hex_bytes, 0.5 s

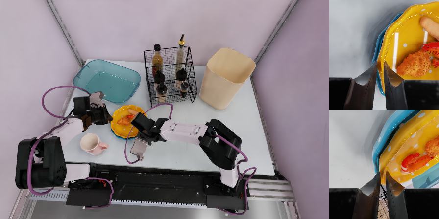R -85 812 374, -38 88 30, -85 -45 26, 6. L -267 810 429, 32 71 63, 93 -35 -9, 8. Camera 864, 2 86 51, 100 -2 0

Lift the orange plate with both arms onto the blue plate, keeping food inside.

8057FE7FD800800800FFF80D7FF801800800800FFF
